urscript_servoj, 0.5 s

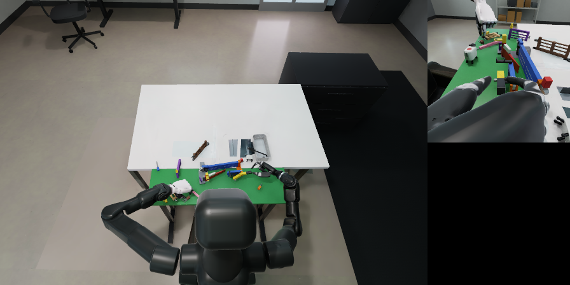R joints -26 -31 -5 11 2 8 54, 460 -220 124, -5 95 -31, 100 6 2, 22, tips 2 92 166, 2 134 185, -10 96 122, -27 101 119, -48 106 117. L joints -52 62 -73 -18 14 2 -19, 357 166 38, -14 -10 -99, 56 -83 1, 27, tips -4 101 164, -3 148 172, 7 110 114, 24 113 115, 42 111 114. Camera -88 40 1249, 56 -3 -83, -4 -100 1
servoj([-0.4588, -0.5374, -0.0951, 0.1975, 0.0328, 0.1380, 0.9352]) # right
rq_move(194) # right
set_thumb([0.002, 0.092, 0.166]) # right
set_index([0.002, 0.134, 0.185]) # right
set_middle([-0.010, 0.096, 0.122]) # right
set_ring([-0.027, 0.101, 0.119]) # right
set_little([-0.048, 0.106, 0.117]) # right
servoj([-0.9089, 1.0762, -1.2660, -0.3203, 0.2496, 0.0324, -0.3366]) # left
rq_move(182) # left
set_thumb([-0.004, 0.101, 0.164]) # left
set_index([-0.003, 0.148, 0.172]) # left
set_middle([0.007, 0.110, 0.114]) # left
set_ring([0.024, 0.113, 0.115]) # left
set_little([0.042, 0.111, 0.114]) # left

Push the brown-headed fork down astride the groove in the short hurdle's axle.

rq_move(180) # right
set_index([0.002, 0.133, 0.185]) # right
servoj([-0.8844, 1.0559, -1.2788, -0.2961, 0.2740, 0.0240, -0.3156]) # left
rq_move(169) # left
set_thumb([-0.004, 0.102, 0.164]) # left
set_index([-0.003, 0.147, 0.172]) # left
